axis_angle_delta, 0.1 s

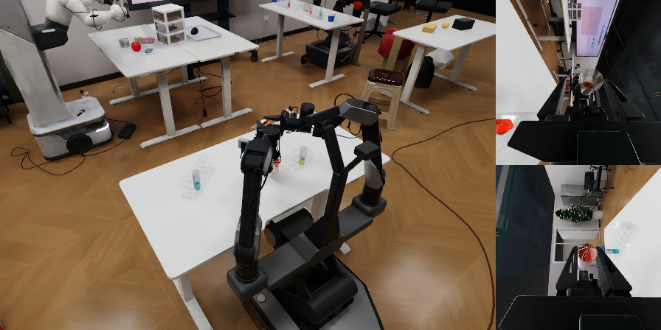R 398 -34 264, 74 68 0, -1 0 -100, 28. L 377 26 258, 94 -34 0, 0 0 100, 64. Camera -539 693 995, 64 -43 -64, -56 -83 0

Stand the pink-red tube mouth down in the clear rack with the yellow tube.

right position: 0.3 -1.1 -0.3; rotation: -0.89 -0.30 0.36 2.5; gripper: 0.0
left position: -2.9 0.8 0.3; rotation: -0.95 -0.21 0.21 0.5; gripper: 6.4
